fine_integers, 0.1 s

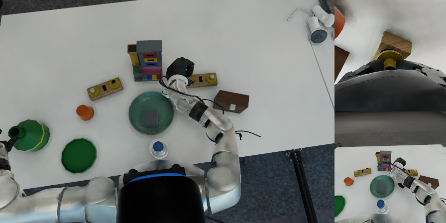R 396 -136 50, 7 -62 -78, 92 35 -20, 16, tips -22 70 120, -22 100 121, -53 48 55. L 214 496 117, 44 -24 -87, 46 89 -1, 59, tips 29 47 122, 32 121 119, 58 47 55. Camera 61 -17 725, 29 -3 -96, -10 -100 0
39647,-13597,4995,14182,22092,-7210,1578,-2188,6951,12048,-2181,10014,12099,-5347,4783,5480,21376,49632,11662,6167,25562,-1770,5853,2928,4673,12231,3230,12118,11936,5798,4695,5535

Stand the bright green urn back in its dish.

39632,-13353,4577,14451,22353,-6629,637,-2191,6939,12051,-2188,10037,12106,-5346,4783,5476,21367,49620,11667,6168,25556,-1769,6471,2910,4740,12233,3214,12052,11937,5797,4695,5531
